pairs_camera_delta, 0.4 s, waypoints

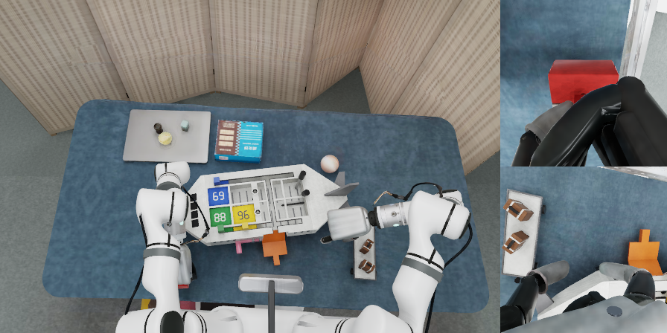R 246 208 1153, -8 56 83, -99 7 -14, 33, tips 3 96 124, -8 127 146, -14 80 85, -30 80 74, -46 82 67. L -209 309 1190, -18 40 90, -5 91 -41, 17, tips 7 98 119, 27 115 142, 22 86 74, 40 82 70, 57 84 61. Camera 1337, 1 -40 -92

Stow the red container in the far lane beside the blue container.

R: rotation rx=+0.1 ry=+0.0 rz=+0.0 grip=+7 thumb thumb_x=+0 thumb_y=+0 thumb_z=-1 | L: position x=+63 y=-46 z=-74 rotation rx=+0.3 ry=-9.6 rz=-21.7 grip=-17 ring ring_x=+0 ring_y=+0 ring_z=+0 little little_x=+0 little_y=+0 little_z=+0
